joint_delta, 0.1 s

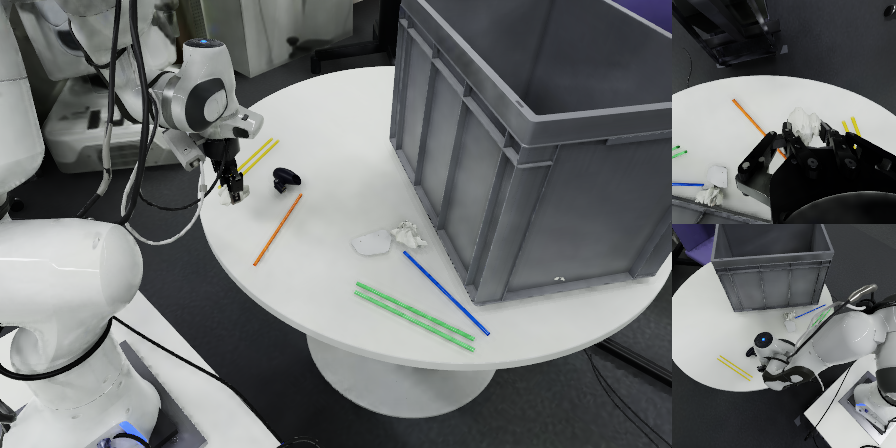R joints 48 20 -14 -133 10 152 38, 429 287 83, -1 0 -100, 20 98 0, 44. Camera 1 -480 773, 52 52 -68, 70 -71 -1

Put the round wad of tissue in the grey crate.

R503489493499491491505460
